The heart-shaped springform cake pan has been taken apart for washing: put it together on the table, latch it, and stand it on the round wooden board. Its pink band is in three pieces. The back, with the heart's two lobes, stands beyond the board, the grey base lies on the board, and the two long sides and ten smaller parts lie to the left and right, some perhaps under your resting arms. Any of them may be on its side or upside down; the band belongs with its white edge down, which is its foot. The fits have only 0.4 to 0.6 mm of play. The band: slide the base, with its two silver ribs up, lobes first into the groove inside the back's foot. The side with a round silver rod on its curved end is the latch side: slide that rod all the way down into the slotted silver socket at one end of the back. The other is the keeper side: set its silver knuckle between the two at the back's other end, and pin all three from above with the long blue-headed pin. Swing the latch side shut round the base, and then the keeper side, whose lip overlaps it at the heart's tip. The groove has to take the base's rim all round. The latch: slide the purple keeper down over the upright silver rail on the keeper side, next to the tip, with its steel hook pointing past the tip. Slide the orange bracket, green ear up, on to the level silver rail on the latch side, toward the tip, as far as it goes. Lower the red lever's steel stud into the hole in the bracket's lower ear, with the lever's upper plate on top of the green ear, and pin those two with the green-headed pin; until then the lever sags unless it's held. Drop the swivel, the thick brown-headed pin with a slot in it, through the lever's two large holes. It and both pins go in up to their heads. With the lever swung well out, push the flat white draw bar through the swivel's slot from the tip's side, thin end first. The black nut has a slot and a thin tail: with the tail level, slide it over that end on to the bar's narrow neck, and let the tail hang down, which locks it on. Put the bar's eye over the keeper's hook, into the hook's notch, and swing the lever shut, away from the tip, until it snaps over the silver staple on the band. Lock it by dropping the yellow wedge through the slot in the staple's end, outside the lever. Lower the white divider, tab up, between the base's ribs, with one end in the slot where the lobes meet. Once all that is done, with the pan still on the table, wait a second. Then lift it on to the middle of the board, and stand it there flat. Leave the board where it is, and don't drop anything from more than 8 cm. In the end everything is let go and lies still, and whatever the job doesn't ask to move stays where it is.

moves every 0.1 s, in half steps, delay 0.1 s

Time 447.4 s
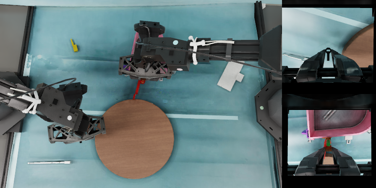C574 R505689317499600505600501494017 L458696271490599492597511520015

L555468439458484479490
L562462445460482478490
L564460450461480475490
L568460457462476474490
L571458462463474476490
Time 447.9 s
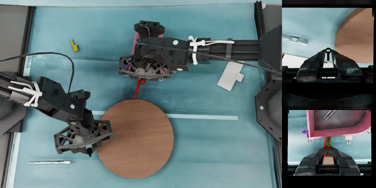C574 R505689317499600505600501494017 L467691260505593464595506529015

L570462474466472477490
L572464484468470476490
L576466496472466476490
L574472505474464479490
L571482516478462482490
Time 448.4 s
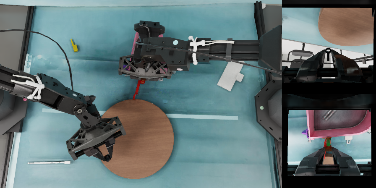C574 R505689317499600505600501494017 L481684256529579447588499547015

L569486526481458485490
L567498540485456487490
L563506549487454491490
L551516553491456496490
L539520552495462498490
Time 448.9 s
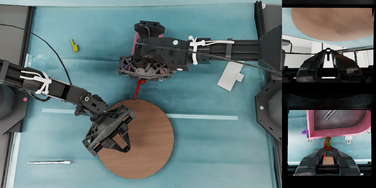C574 R505689317499600505600501494017 L495684264554569452568498574015

L528516538496474500490
L517512525498482501490
L512512519498486501490
L508512516498488501490
L507514519499488503490
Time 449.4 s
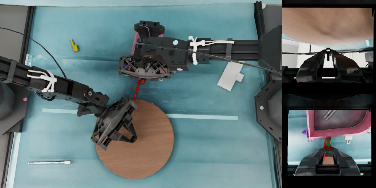C574 R505689317499600505600501494017 L498688269559569458558500581015

L507512514500492500490
L506512508
L506512504
L504512503
L504510503
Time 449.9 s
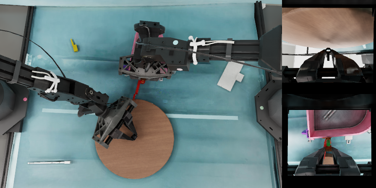C574 R505689317499600505600501494017 L498691271560569460555501583015

L505508502
L505512502
L505508502
L504504503
L504498503
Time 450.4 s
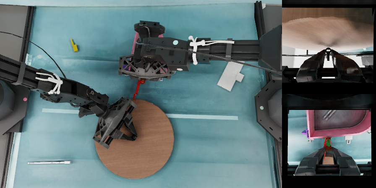C574 R505689317499600505600501494017 L498694271560569460555501583015

L504498503
L505496502
L504496503
L504496503
L504496500
L503496501
L504496500
L504496498
L503498501
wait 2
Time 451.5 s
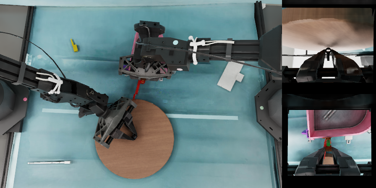C574 R505689317499600505600501494017 L499694272560569460554501584015

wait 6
L500502500
L499504498
L499506498
L499510498
L497512499498500501490
L496512497
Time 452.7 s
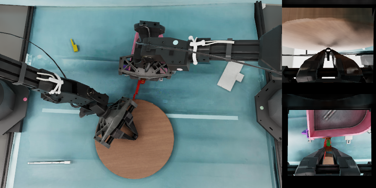C574 R505689317499600505600501494017 L499694272561569460555500584015

L497508499
L498508501
L496508500
L497506499
L497506499
L497506499
L496506500
L496506500
L496504500
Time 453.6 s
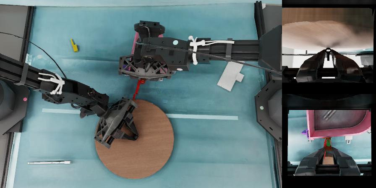C574 R505689317499600505600501494017 L499695271561568460554501584015

L497504499
L496504500
L497504499
L496504500
L497504499
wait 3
L498500501500500500515
L498500501500500500515
L500502500500500500512
L502494499
L502496499
L503496501
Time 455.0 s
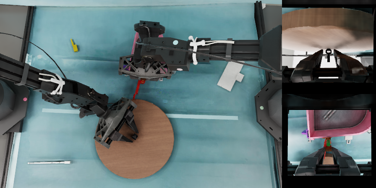C574 R505689317499600505600501494017 L499696271560569460554501584029

L502496499
L503496501
L503496501
L502496499
L502496499
L502496499
L502496499
L491488504
L483476511
L478472518
L473472522
L473478518503504496500
L472480512507510492500
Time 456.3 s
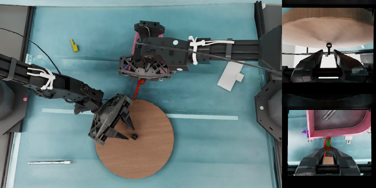C574 R505689317499600505600501494017 L494690274561568459556500583029

L470480508512518487500
L468480507513522487500
L465480506517526485492
L463480507520530481492
L464482504521532480495
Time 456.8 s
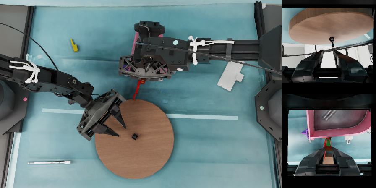C574 R505689317499600505600501494017 L488684274561565455569483570022

L464484504520532481500
L466488504521532483500
L468488503520532481500
L468490503521532480500
L468490503521530480500
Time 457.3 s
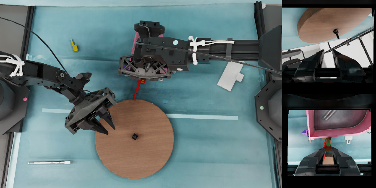C574 R505689317499600505600501494017 L481680274560563450580461546022

L471492501521530480500
L471494501521532480500
L472496503520532481500
L474494502520530481500
L474496502521530480500
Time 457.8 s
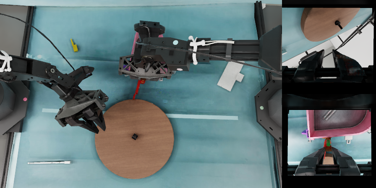C574 R505689317499600505600501494017 L475677274557561446580443520022

L475498499521532480500
L475498499520532481500
L475498499520532481500
L478498500520532481500
L478500500520532481500
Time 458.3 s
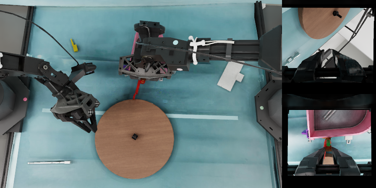C574 R505689317499600505600501494017 L470674273553561441570429490022

L478500500520532481500
L479502497520532481500
L479502499519534479500
L479502499519534479500
L482502500517532480500
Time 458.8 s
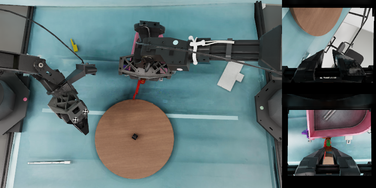C574 R505689317499600505600501494017 L465672272547562437548422460022

L481504498518532482500
L483504497518534482500
L485502496517534480500
L487502497517534480500
L490500498517534480500
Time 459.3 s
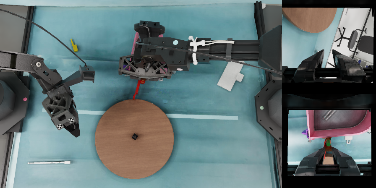C574 R505689317499600505600501494017 L460672271540564434525423441022

L493498499514536479500
L494498496514536479500
L495498498513536480500
L496500497513538480500
L496500496513538480500
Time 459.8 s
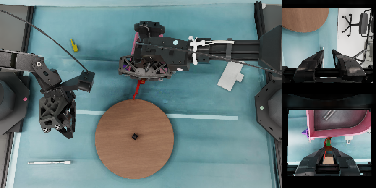C574 R505689317499600505600501494017 L456672269531566431494429429022

L496502496513538482500
L500502496508524489500
L504500496503512496500
L507502496
L508500498
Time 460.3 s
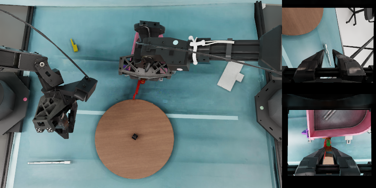C574 R505689317499600505600501494017 L455672269524568431475436428022

L507502496
L508500498
L506500499
L504500498
hold
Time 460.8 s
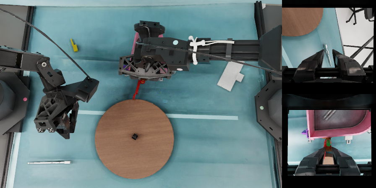C574 R505689317499600505600501494017 L455672269523568431474436428022

hold
L496502497504514494500
L493502495506528486500
L487504493508538485500
L487502493510540484500
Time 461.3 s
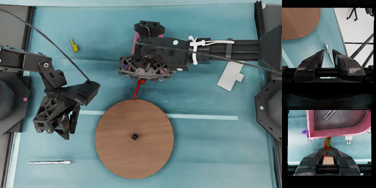C574 R505689317499600505600501494017 L455672268520568430462439430022

L487504493508540485500
L487504493508540485500
L487504493506540486500
L489504492506542486500
L489506492504542487500
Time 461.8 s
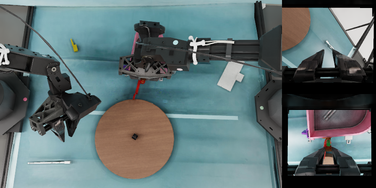C574 R505689317499600505600501494017 L452673267506571430434450443022

L489506492504542487500
L489506492504542487500
L491504491504542489500
L491506491502542490500
L491506491501542488500
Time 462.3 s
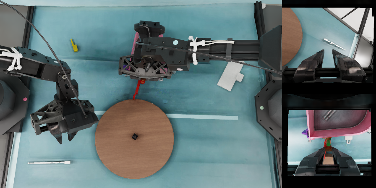C574 R505689317499600505600501494017 L451675265491573433414460468022

L492506493501542488500
L492506493501542488500
L492508493500542491500
L492508493500542491500
L492508493498542492500
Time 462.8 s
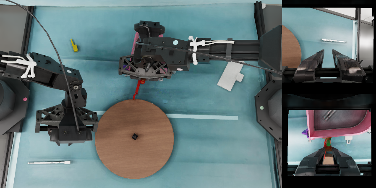C574 R505689317499600505600501494017 L449677263475575439405469502022

L492508493498544492500
L494508492496544493500
L494506492496544493500
L494508492496542493500
L495510494496542493500
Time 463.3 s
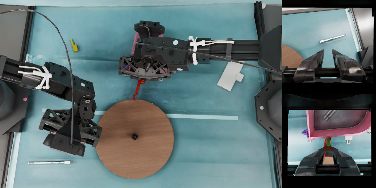C574 R505689317499600505600501494017 L449680261460576448409476535022

L496510491495542494500
L496510493496542496500
L496508493496544496500
L495508494494544496500
L496510493494544496500
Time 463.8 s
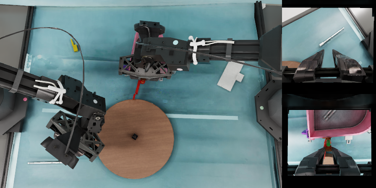C574 R505689317499600505600501494017 L449682259449576459424483562022

L496510493494544496500
L498510492493542499500
L498510492493542499500
L500512491493542499500
L502514490493544499500
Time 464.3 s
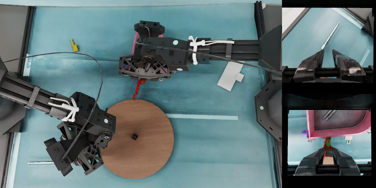C574 R505689317499600505600501494017 L449686256438574474452490587022

L503514492491544500500
L503514492492544502500
L507514492492540502500
L507514492494536501500
L504508496496526502500
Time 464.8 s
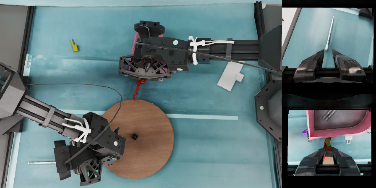C574 R505689317499600505600501494017 L451691254432573488480497598022

L503506496498520501500
L504504498498516501500
L502504499498516501500
L504502498498514501500
L505502497498514501500
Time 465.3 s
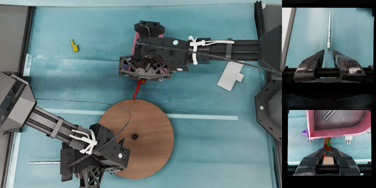C574 R505689317499600505600501494017 L452694252430572496495500600022

L504500498498510501500
L501496502501506502500
L500492504
L499490503
L497492504
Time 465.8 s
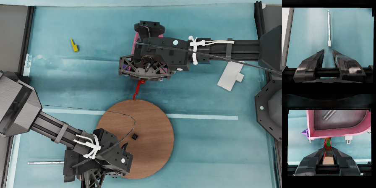C574 R505689317499600505600501494017 L453696251429571499500502600022

L497490504
L499492503
L499492503
L498492501
L498496501
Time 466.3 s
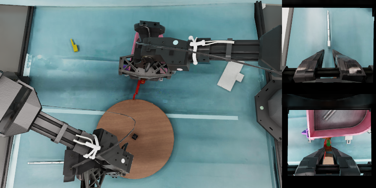C574 R505689317499600505600501494017 L453695252430571500501501600022

hold
hold
hold
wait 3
L491508500499498498500
L482514500499496498500
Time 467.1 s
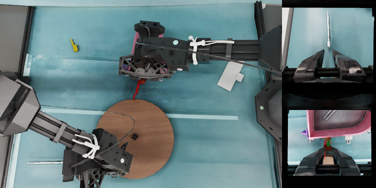C574 R505689317499600505600501494017 L453695252429571500501501600022

L482516500
L484514499
L487512500500496500500
L490508498
L493508499
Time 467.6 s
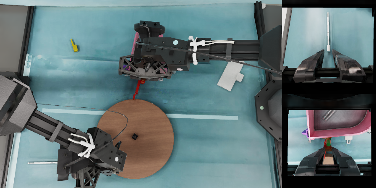C574 R505689317499600505600501494017 L449698252430571498499501600022

L493508499
L491508500
L493508499
L492510497
L492510497
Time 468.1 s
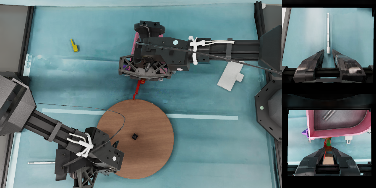C574 R505689317499600505600501494017 L448699252430571498498501600022

L495508498
L497504499
hold
hold
L499502498498500501479
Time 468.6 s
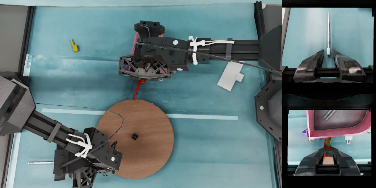C574 R505689317499600505600501494017 L447700252430572498498501600022

L499502498498500501479
L500502500500500500492
L500502500500500500494
L500502500500500500494
L500502500500500500494
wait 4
L500486500
L500468500
L501452502
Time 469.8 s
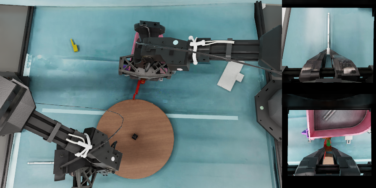C574 R505689317499600505600501494017 L447699252430571498498501600007

L502442499
L504452500504498494494
L507462501506496486494
L510468502511494477494
L508470503513494473494
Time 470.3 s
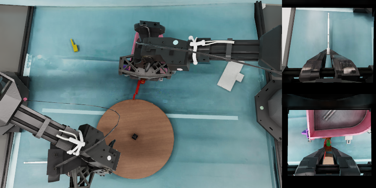C574 R505689317499600505600501494017 L447691253433575499497499600007

L510470506517490467494
L509468509517488462494
L512468510518486460494
L512470510515486459494
L513472509515484459494
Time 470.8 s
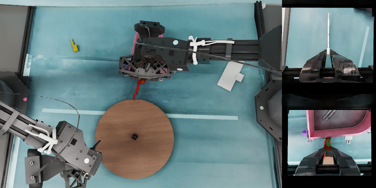C574 R505689317499600505600501494017 L449684254458591505484487598007

L513474509513484458494
L513474509511484459494
L514476511509482460494
L514476511506480459494
L516478510504480458494
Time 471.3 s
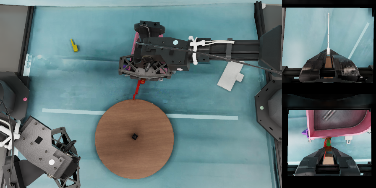C574 R505689317499600505600501494017 L451679257487599509466487593007

L516478510502480459494
L516478510499480458494
L516480510497480459494
L518482509496480460494
L519482511491480460494
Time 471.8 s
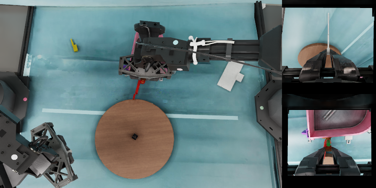C574 R505689317499600505600501494017 L454674259514599508451500587007

L520482508489480461494
L520482508486478462494
L521484510484480463494
L520484508479480463494
L520486508478480464494
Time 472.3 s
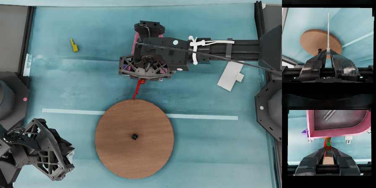C574 R505689317499600505600501494017 L456670261541591502440525576007

L520490508478482469494
L519492506478484473494
L516494505483488479494
L517494507480486483494
L520494508477484480494
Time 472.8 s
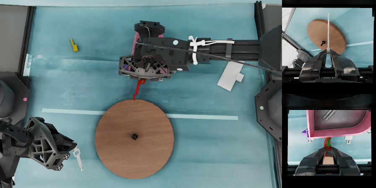C574 R505689317499600505600501494017 L459668263560580493439551560007

L518496509480486483494
L513498504489492492494
L510500502
L510502502
L510500502
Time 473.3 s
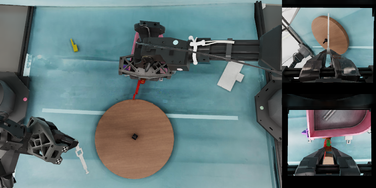C574 R505689317499600505600501494017 L460667263565575489440560553007

L510500502
L508502503
L506500499
L505498497
L504496498
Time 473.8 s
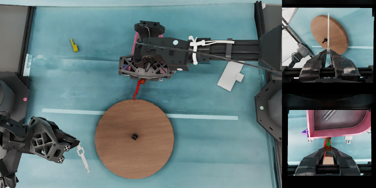C574 R505689317499600505600501494017 L461668264565575490439560552007

L504496498
L503494496
L502498499
L500500500
hold
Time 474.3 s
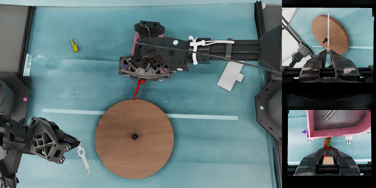C574 R505689317499600505600501494017 L461667264566575490439560551007

L504498504487494493494
L509496509473486487494
L510502515466484486494
L509508518465484488494
L507512519464484491494
L507514519464484496494
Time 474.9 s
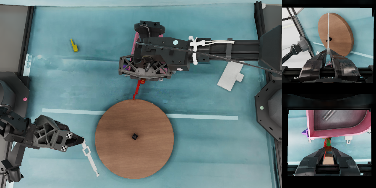C574 R505689317499600505600501494017 L465666266575564481440577524007

L506518517464486500494
L506520517463486503494
L506524517462484510494
L505528515464486513494
L504532516463486516494
